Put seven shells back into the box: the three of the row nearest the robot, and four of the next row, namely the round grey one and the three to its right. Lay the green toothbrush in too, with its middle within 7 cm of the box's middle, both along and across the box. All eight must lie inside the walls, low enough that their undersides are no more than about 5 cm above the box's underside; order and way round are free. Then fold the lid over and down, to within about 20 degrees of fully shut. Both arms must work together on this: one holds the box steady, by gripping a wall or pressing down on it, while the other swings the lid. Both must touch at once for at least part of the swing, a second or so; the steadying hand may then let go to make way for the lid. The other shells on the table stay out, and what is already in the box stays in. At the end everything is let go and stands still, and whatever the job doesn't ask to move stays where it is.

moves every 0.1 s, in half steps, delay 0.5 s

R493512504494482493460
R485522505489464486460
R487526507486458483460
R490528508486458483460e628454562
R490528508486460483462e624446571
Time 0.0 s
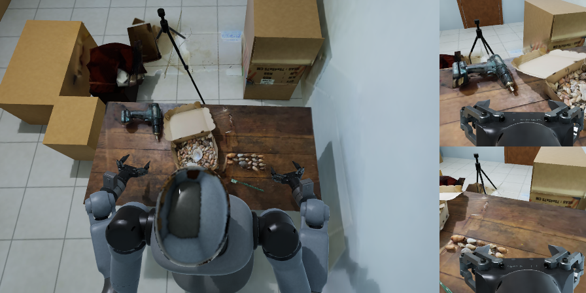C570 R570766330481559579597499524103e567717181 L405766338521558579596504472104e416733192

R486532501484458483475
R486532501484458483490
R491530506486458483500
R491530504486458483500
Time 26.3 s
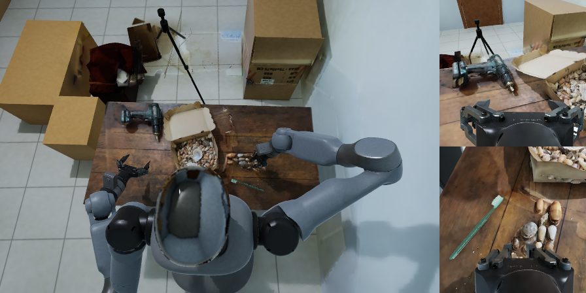C570 R539795332466594491472500596025e612659297 L405766338521558579596504472104e416733192

R488538490
R491530496
R494522499
R496514499
R498506500
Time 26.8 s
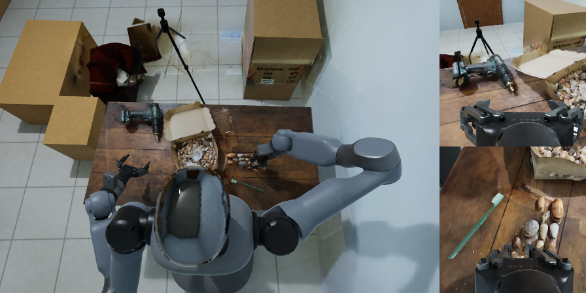C570 R538799332466594491473499596025e612661298 L405766338521558579596504472104e416733192

hold
hold
hold
R498500500500500500475
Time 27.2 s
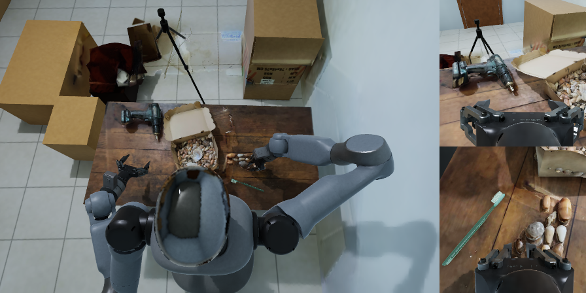C570 R536804331466594491472500596025e610663301 L405766338521558579596504472104e416733192

R498500500500500500475
R500500500500500500486
R500500500500500500489
R500500500500500500489
R500500500500500500489
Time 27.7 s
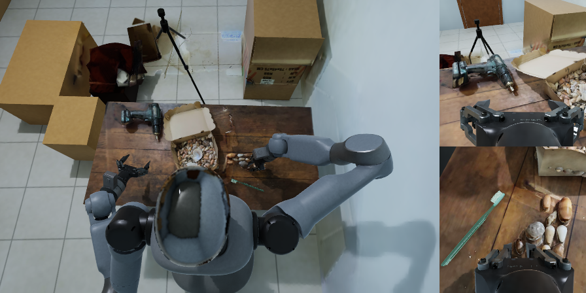C570 R536804331467594491472500596015e610664302 L405766338521558579596504472104e416733192

R498458500
R494414501
R465388508501494504490
R441384509498490509490
R406412519498488511490
R382444524498486511490
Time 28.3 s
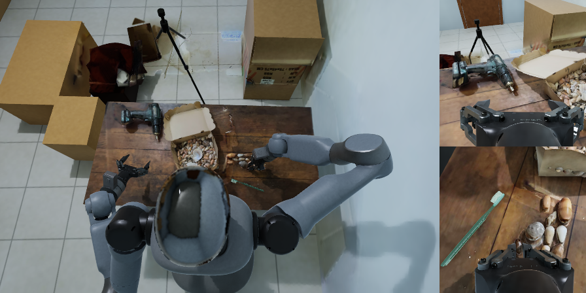C570 R536801331467594490472500596012e610661300 L405766338521558579596504472104e416733192

R373478520496484511490
R374498524496484511490e429526589
R371512520494486511490e423540589
R369518521494486511490
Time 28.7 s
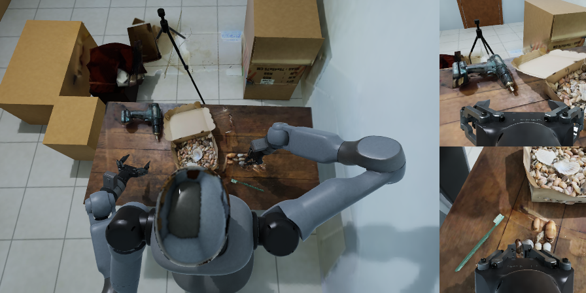C570 R524780333463592487468500595012e608655300 L405766338521558579596504472104e416733192

R385544509496490509490
R400564500497494507490
R431572484
R451568484
